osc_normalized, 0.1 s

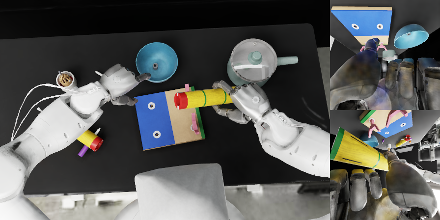R 442 -166 199, 42 56 -72, -89 8 -46, 45, tips -59 -64 200, -56 -121 200, -30 -76 98, -10 -80 92, 9 -86 81. L 517 73 140, 17 -33 -93, 78 -54 33, 69, tips -54 58 197, -54 138 197, -25 80 96, -5 82 91, 13 87 82. Camera 124 27 1283, 26 -3 -96, -11 -99 0

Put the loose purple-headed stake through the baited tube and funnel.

[0.000, 0.000, 0.000, 0.000, 0.000, 0.000, 0.22, 0.000, 0.000, 0.000, 0.000, 0.000, 0.000, 0.000, 0.000, 0.000, 0.000, 0.000, 0.000, 0.000, 0.000, 0.000, 0.001, 0.001, -0.002, 0.000, 0.004, 0.004, -0.45, 0.000, 0.000, 0.000, 0.000, 0.000, 0.000, 0.000, 0.000, 0.000, 0.000, 0.000, 0.000, 0.000, 0.000, 0.000]
